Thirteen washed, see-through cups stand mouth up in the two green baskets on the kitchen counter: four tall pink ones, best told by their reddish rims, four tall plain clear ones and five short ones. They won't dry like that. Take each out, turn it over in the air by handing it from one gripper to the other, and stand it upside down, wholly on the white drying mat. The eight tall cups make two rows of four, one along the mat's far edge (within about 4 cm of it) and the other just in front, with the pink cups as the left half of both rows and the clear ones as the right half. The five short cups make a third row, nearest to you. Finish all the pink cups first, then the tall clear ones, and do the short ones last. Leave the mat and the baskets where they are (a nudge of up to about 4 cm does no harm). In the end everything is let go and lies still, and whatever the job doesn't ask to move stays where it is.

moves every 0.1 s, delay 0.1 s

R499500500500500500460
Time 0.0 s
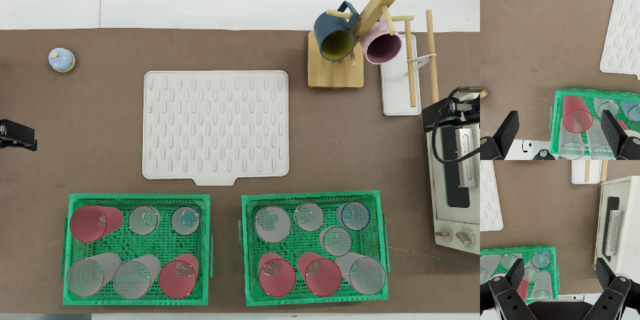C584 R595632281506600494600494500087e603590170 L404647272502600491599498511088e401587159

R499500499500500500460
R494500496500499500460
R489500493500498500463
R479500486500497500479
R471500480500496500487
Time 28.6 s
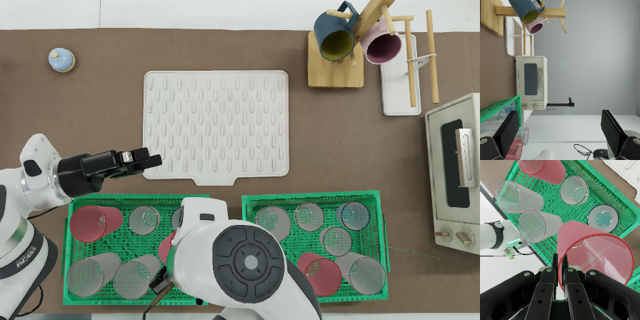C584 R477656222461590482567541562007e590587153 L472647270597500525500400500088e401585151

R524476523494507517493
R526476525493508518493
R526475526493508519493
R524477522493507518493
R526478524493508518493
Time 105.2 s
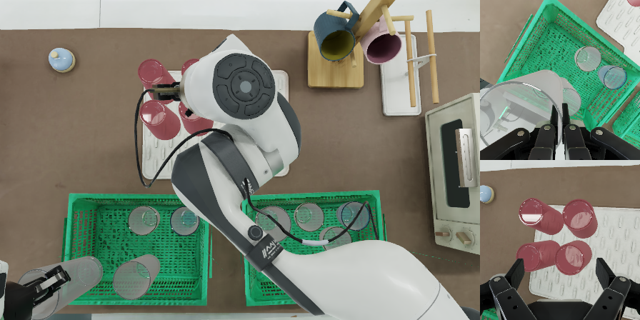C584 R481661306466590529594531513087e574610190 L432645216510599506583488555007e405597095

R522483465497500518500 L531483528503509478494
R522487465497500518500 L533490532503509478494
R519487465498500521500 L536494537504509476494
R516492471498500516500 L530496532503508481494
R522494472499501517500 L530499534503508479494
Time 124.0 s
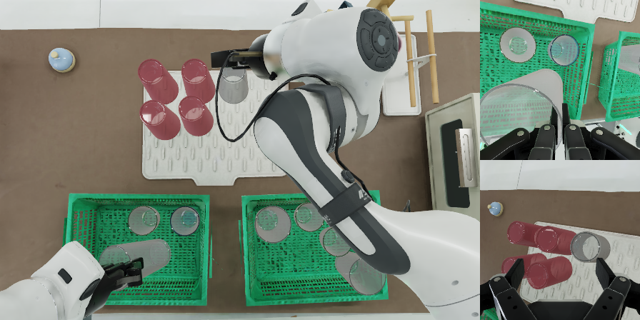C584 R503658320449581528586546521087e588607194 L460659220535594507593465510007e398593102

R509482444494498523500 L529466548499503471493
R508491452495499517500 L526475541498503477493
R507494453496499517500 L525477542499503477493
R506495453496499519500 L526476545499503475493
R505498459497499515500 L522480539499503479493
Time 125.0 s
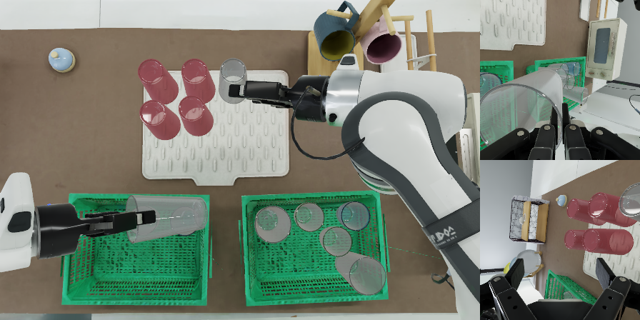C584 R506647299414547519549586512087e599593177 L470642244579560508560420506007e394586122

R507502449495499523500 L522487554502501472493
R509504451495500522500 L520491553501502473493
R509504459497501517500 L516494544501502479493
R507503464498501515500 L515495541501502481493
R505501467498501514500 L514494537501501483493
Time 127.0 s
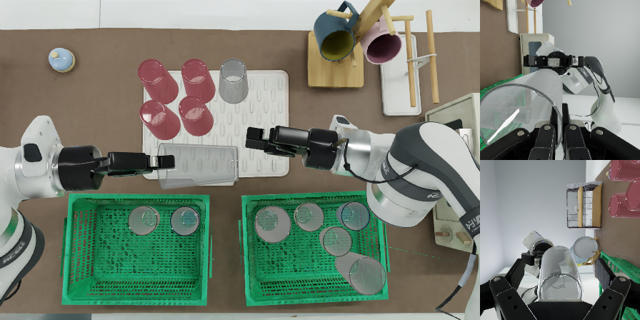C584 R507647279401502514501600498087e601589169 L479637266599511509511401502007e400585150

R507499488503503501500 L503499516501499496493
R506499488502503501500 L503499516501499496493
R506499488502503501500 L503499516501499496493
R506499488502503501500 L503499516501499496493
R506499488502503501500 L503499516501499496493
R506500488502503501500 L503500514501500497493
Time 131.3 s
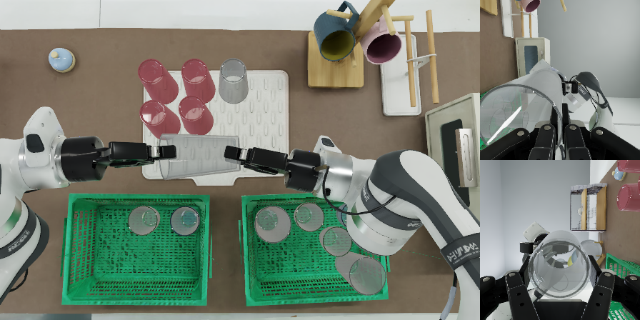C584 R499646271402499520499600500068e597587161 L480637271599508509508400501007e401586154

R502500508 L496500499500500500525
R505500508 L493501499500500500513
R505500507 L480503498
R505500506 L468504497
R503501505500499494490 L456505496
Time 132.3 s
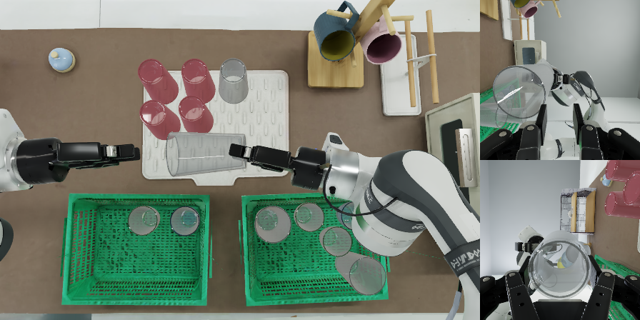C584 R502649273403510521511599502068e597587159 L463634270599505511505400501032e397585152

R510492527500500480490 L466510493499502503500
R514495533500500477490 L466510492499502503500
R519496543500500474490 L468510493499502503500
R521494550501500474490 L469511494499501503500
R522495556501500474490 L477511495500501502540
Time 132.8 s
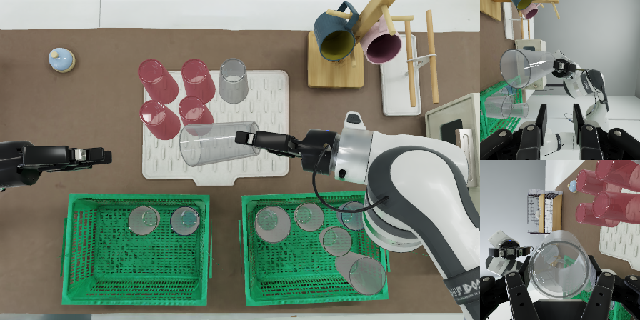C584 R508648279410539520541591503068e597587159 L451634268599503510503400501032e395585151

R522498560501500475490 L483512495500502502540
R521500563501500475490 L489512495499502502540
R520501565502500475490 L492513496499502503540
R519501566502501475490 L494513497499502503528
R518500565502501475490 L494513498499502502514
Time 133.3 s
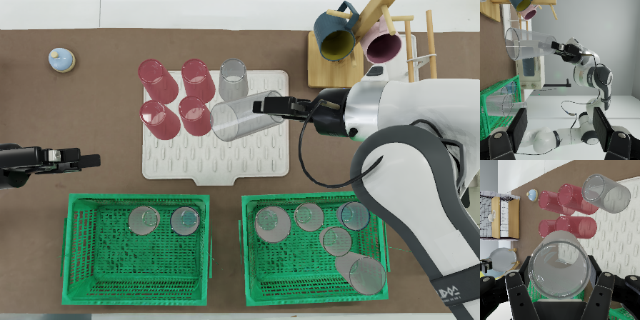C584 R519648294431569520571570506068e599589168 L447634268599502511502400500080e395585151

R518500563501500475490 L494513498
R520501562501500475490 L494513498
R520505561501501475490 L494513499499502501500
R519509560502502474490 L494512500
R515522556503502473490 L494512501
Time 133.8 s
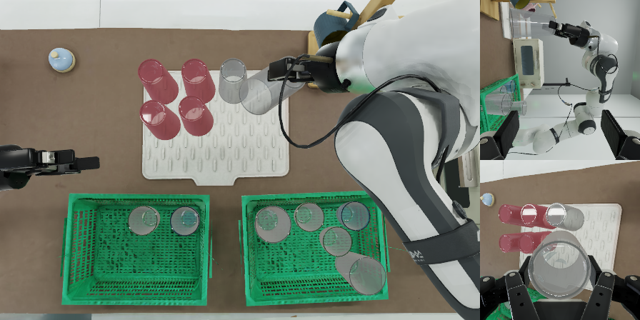C584 R529648309458588521591541509068e598597183 L447634267599501510501400500087e395585151

R512532551503502473490 L494512502500501501500
R507543543503502476490 L495513502
R504548536503502479490 L495513503
R503547530504503482490 L495512503
R501547524504503486490 L494512503
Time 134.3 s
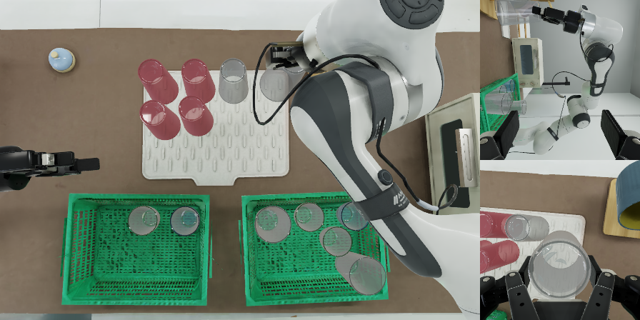C584 R533660320486597521599512511068e591608196 L447634266600500510501400499087e395585151

R499546521504503490490 L494512503499501500500
R498547520504503492490 L494512503
R499537519505502494490 L495512504
R496537518505502495490 L495512505
R494534516505502496490 L495512506
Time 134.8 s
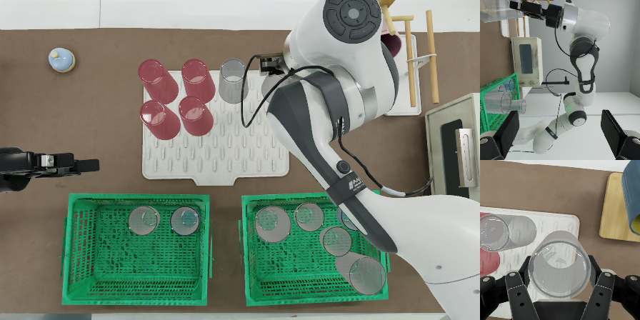C584 R533676322494598520599504511068e588613200 L447634266600500509500400499087e395585151

R493532515505502496490 L495512506
R493530515505502496490 L495512506
R494524515505502496490 L495511506
R495521515505502496490 L495511506
R495518515505502496490 L496510505
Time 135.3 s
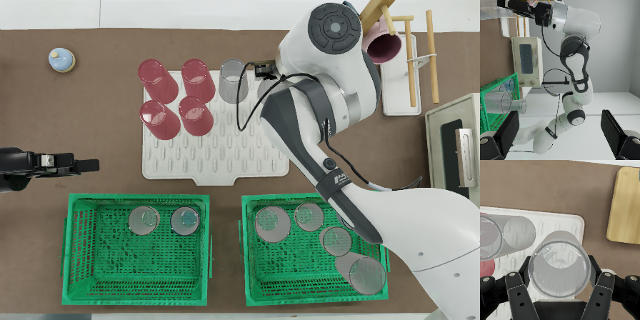C584 R531685323494598520599504511068e587615202 L447635266600500509500400499087e395585152

R495517515505502496490 L497508505
R494517515505502496490 L497507505
R494517515506502496490 L497506505
R495516516506502497490 L497506505
R495515515505502497490 L497506505
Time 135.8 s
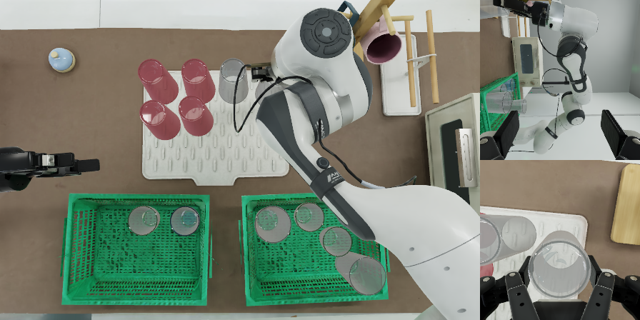C584 R529688323494598520599503511068e586616202 L446635266600500509500400500087e395586152

R496514515505502496490 L497506505
R497511514505502496490 L497506504
R497509514505502496490 L499504504
R497508515505502497490 L500502503
R498508515505502497490 L501500502
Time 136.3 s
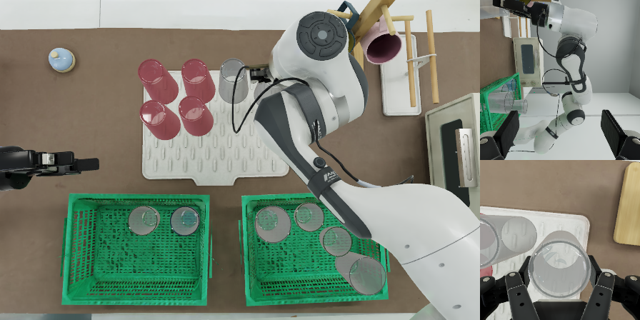C584 R529690323495598520599503511068e586617203 L445637267600500509500400500087e395586154

R498508515505502497490
R498508515505502497490
R497507515505502497490
R497507515505502497490
R497507513504502497490
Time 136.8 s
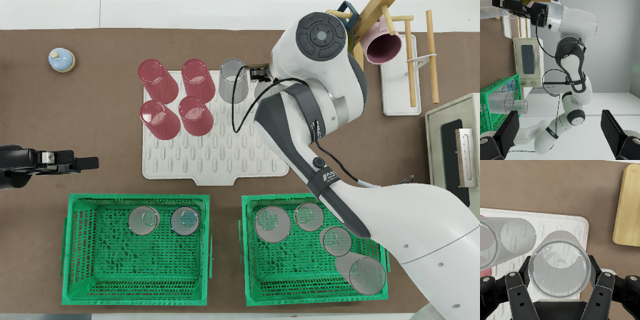C584 R529690324495598521599503510068e586617203 L445637267600500509500400500087e395586154

R497505512504501497490
R498504512504501497490
R498503511504501498490
R498503511504501498490
R498504511504501498490
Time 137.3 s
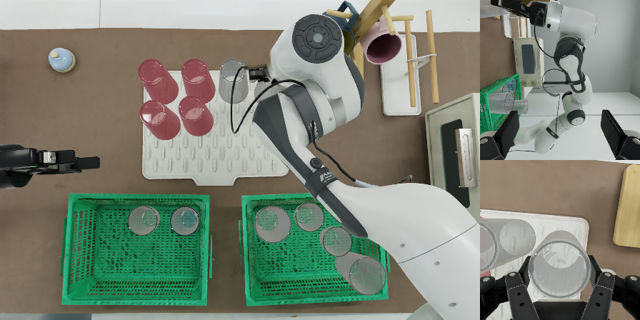C584 R529691324496597522599502510068e585618203 L446637267600500509500400500087e395586154

R498504510503501498490
R498504510503501498490
R499504510503501498490
R499504510503501498490
R498504510503501498490
R498504510503501498490
R498504510503501498490
R498504510503501498490
R498504510503501498490
R498504509503501498490
R498502507
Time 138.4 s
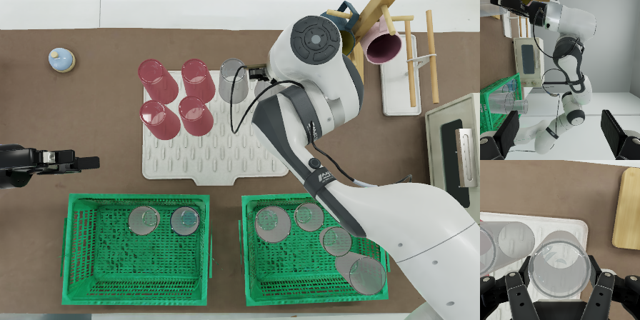C584 R529691325497597523600501510068e585618203 L446637267600500509500400500087e395586154

R498501505
R499499504
R500498503
R501498503
R501499503
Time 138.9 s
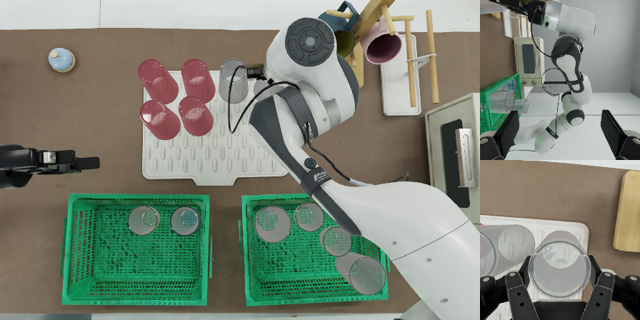C584 R528692326498597525600500509068e584619204 L446637267600500509500400500087e395586154

R501499502
R500499502
R500499502
R500499502
R500499502
R500499502
R500499502
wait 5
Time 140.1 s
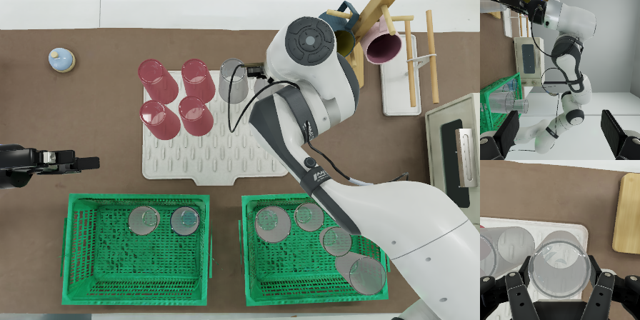C584 R528692327498597525600500509068e584619204 L446637267600501509500400500087e395586154

hold
R500501499
R499501499
R499503499
R499504499
R500506499
R500507500
R500507500
R500506500
R500504500500500500514
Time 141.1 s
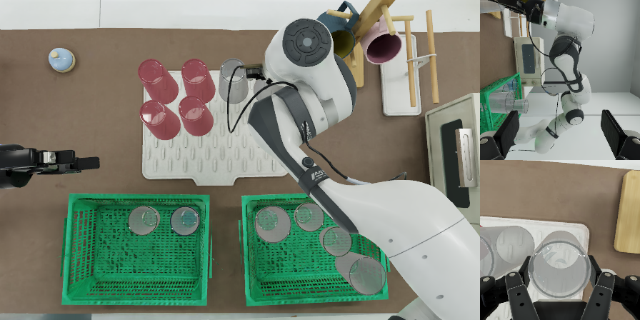C584 R528694327498597525600500509068e584620204 L446637267600501509500400500087e395586154

R500503500500500500512
R500503499500500500512
R500502499500500500507
R500498499
R500494499
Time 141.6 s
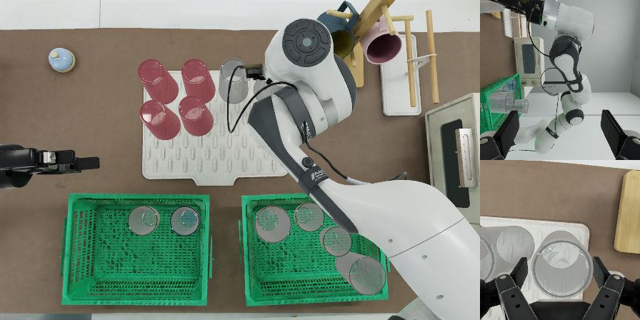C584 R528694327498597525600500509080e583620204 L446637267600501509501400500087e395586154

R500482499
R501471498
R501463494
R501459490
R500458475497502500500
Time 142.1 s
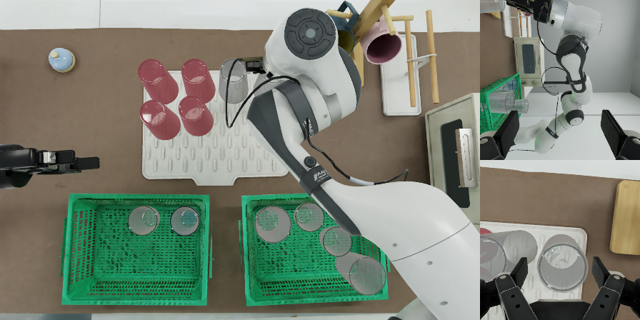C584 R527686328498596526600500508080e583619204 L446637267600501509501400500087e395586154

R498459462495504500500
R497466451494507500500
R496474443493508501500
R497482437492508501500
R500491445493506501500
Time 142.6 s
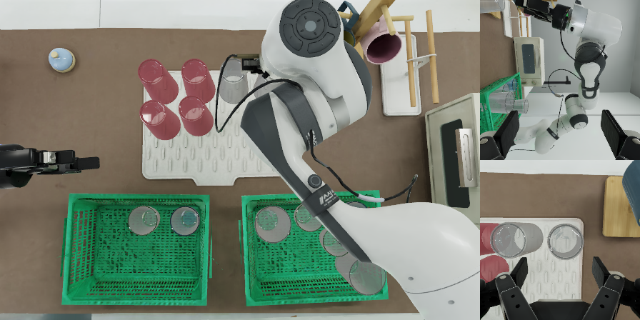C584 R525671320501597525600499501080e583613198 L446637267600501509501400500087e395586154

R501494443492507501500
R501496440492508501500
R499496434491510502500
R500497443492508502500
R501499440492508501500
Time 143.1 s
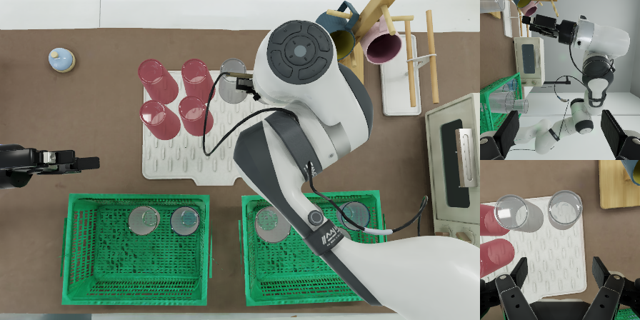C584 R524667306503598520599499490080e584605190 L446637267600501509501400500087e395586154

R501501438492509501500
R500504433491510501500
R501504443492507502500
R501506442492508501500
R502509439492509501500
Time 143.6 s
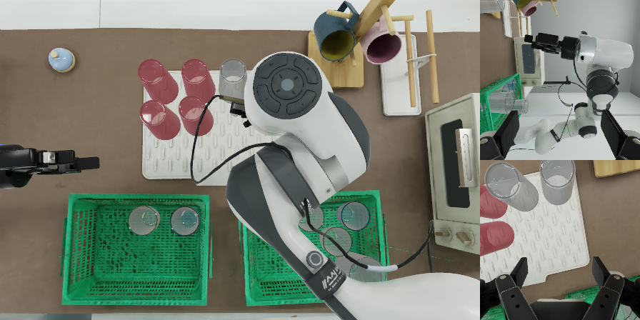C584 R522665291505599514598498479080e585598182 L446637267600500509500400500087e395586154

R501512434492510501500
R502510443493507502500
R503512441493508501500
R503513440493508502500
R502517435493509502500
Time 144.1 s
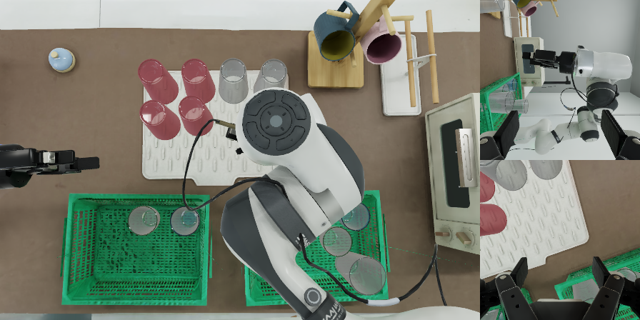C584 R520668277507599508595496468080e587594174 L446637267600500509500400500087e395586154

R502515444494507501500
R503516443495507501460
R502518442495508502460
R501520440494508502460
R503516451496506502470
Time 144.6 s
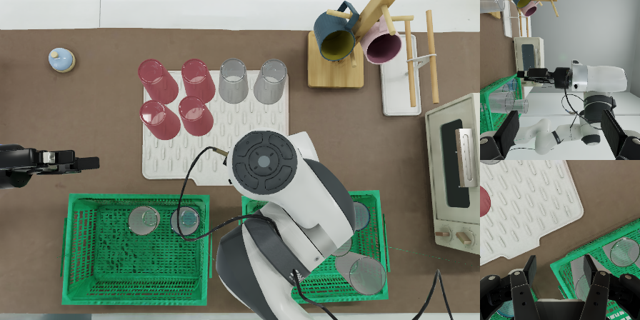C584 R519672261508600502591493459053e588591167 L446637267600500509500400500087e395586154

R504516455496505502486
R504515458497505503493
R504516459497505503500
R504515461497504502500
R505512468497503502500
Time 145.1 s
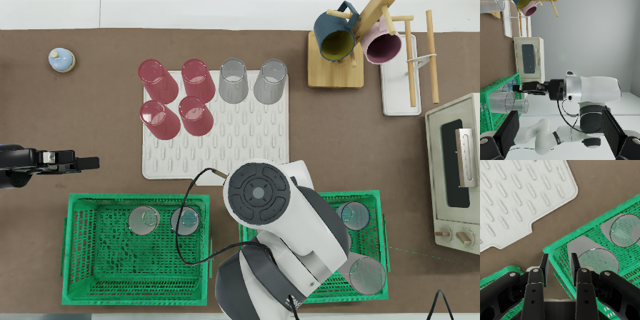C584 R518677251508600499588492454031e590589162 L446637267600500509500400500087e395586154

R505511471497503502500
R504511474498503503500
R504511474498502503500
R504511474498502502500
R505510474498502502500
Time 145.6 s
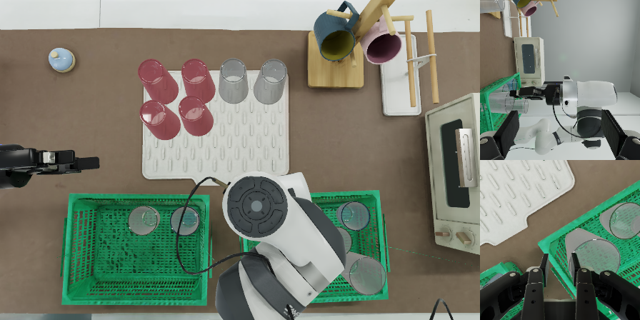C584 R517679247508600498587492452031e590588160 L446637267600500509500400500087e395586154

R505510476498502502500
R505511477498502502500
R505510479498501502500
R505508481498501502500
R505506482498501503500
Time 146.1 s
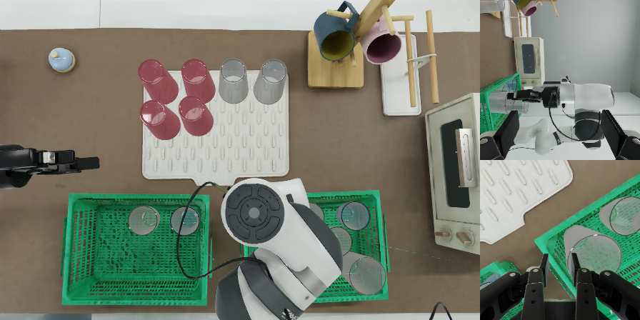C584 R517681245508600498587491451031e590588159 L446637267600500509500400500087e395586154

R505505482498501503500
R505505482498501502500
R506505483498501502500
R506505483498501502500
R506505483498501502500
R506505483498501502500
R506505483498501502500
R507504484
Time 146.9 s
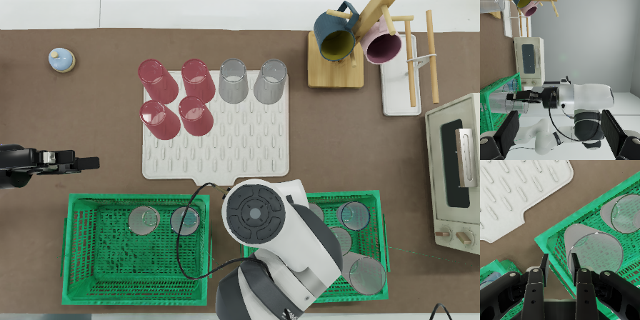C584 R517682244507600497587492451031e590588159 L446637267600501509501400500087e395586154

R507504488
R506504492
R504505495
R503506497
R503506498
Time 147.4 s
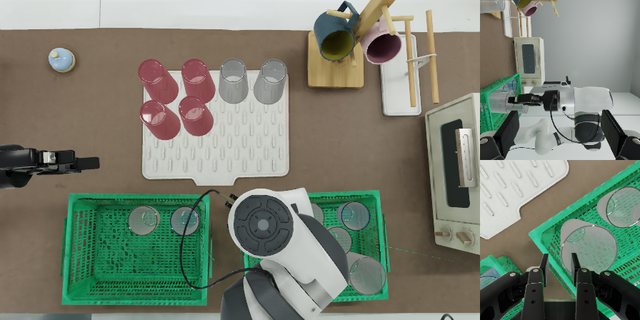C584 R518681241506600497586493450031e592587156 L446637267600501509501400500087e395586154

R503506498
R503505498
R502504498
R501503498
R501503498
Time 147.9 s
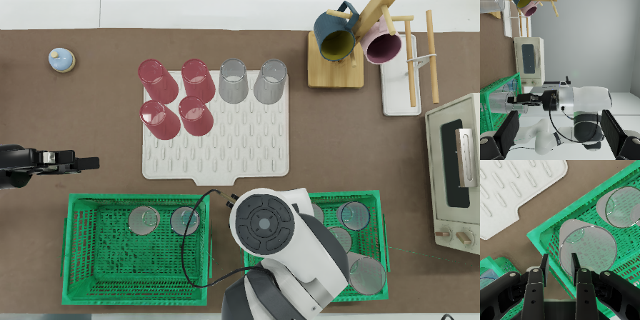C584 R518682241506600496586493450031e592587156 L446637267600501509501400500087e395586154

R501503498
R501503499
R501502499
hold
hold
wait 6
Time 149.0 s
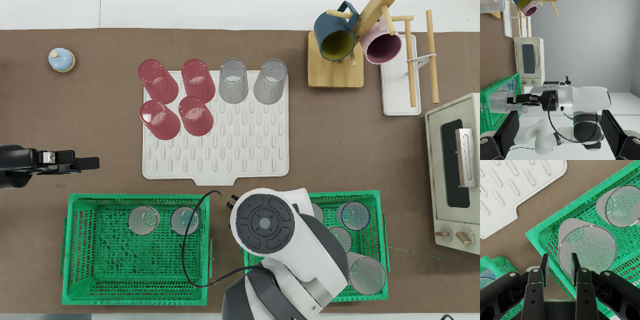C584 R518683240506600496586492450031e592587156 L446637267600501509501400500087e395586154

hold
hold
R500510500
R501521500
R502529499
R502533499
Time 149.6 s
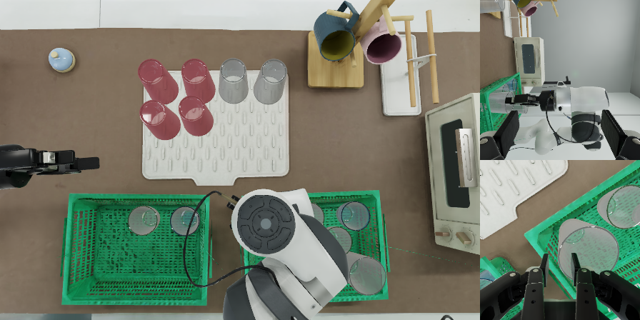C584 R519685240506600496587493450031e592587156 L446637267600501509501400500087e395586154

R501528501
R499523502
R498514504499500499469
R497507504500500499469
R496503505500500499471
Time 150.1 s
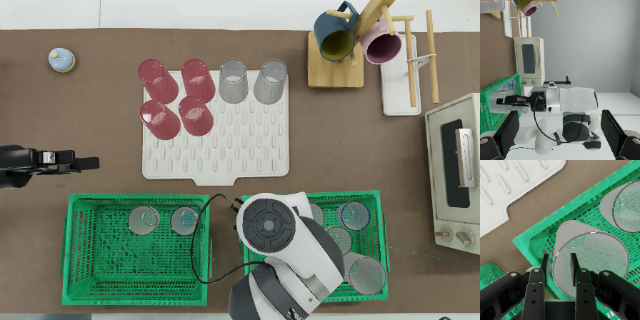C584 R520693239506600496587493450021e592587156 L446637267600501509501400500087e395586154

R496502505500500499488
R497502505500500499494
R497501505500500499494
R497495505500500499494
R497490505
R497475505 L501500500
R497460505 L502500501
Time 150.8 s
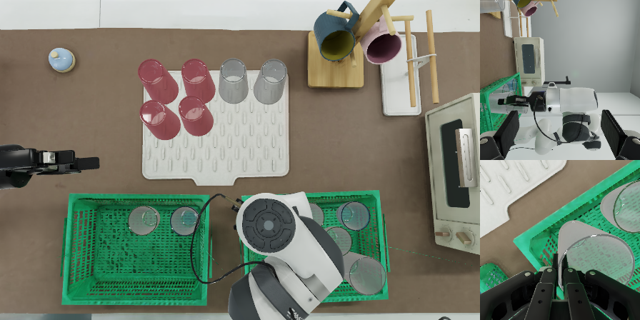C584 R520693239505600496587493450006e592587156 L446637267600501509501400500087e395586154

R498460503 L503500501
R499454502 L505500501500499500500
R499452501 L508500502
R499459501 L508500501
R498456502499499501494 L511499502500498499500
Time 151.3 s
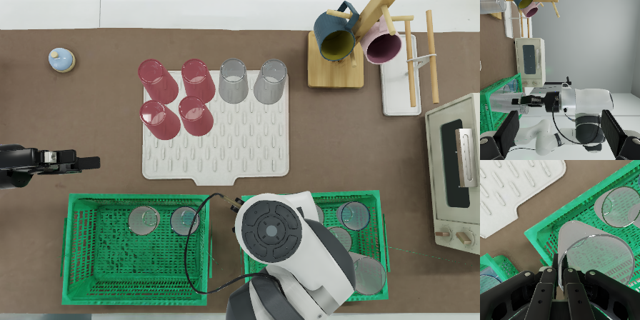C584 R519679240506600497587494450006e593586153 L446637267600501509501400500087e395586154

R498454502499499503494 L513498502
R499460502499499503494 L512497503
R499456504500497508494 L513496503500497498500
R497453507501495514494 L514495505500497497500
R499460507501496513494 L513495505500497497500
